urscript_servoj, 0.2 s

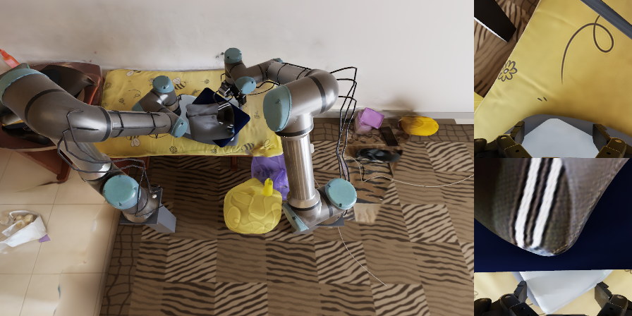R joints 115 -54 89 -125 -90 65, 554 0 93, 1 0 -100, 65 76 0, 88. L joints 54 -83 134 -140 -90 23, 401 276 90, 0 1 -100, 86 52 0, 87. Camera -277 -23 1168, 42 0 -91, 1 -100 0
servoj([2.0046, -0.9463, 1.5522, -2.1772, -1.5749, 1.1420]) # right
rq_move(0) # right
servoj([0.9467, -1.4501, 2.3340, -2.4484, -1.5661, 0.4022]) # left
rq_move(1) # left

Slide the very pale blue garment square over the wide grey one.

servoj([1.9955, -0.9698, 1.5388, -2.1439, -1.5682, 1.1398]) # right
servoj([0.9527, -1.5216, 2.3278, -2.3801, -1.5625, 0.4078]) # left
